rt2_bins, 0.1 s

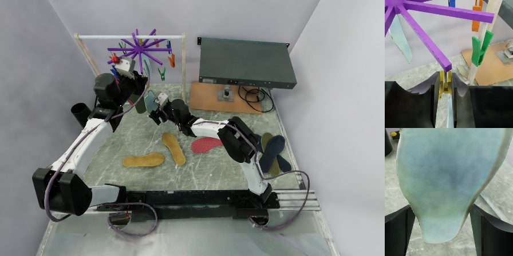R 413 173 150, 53 84 -14, 85 -52 12, 68. L 433 190 347, 92 -40 -2, -40 -92 1, 13. Camera -123 6 856, 52 -3 -85, -2 -100 2

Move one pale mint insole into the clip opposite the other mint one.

0 128 128 128 128 128 128 172 128 128 128 128 128 128 255
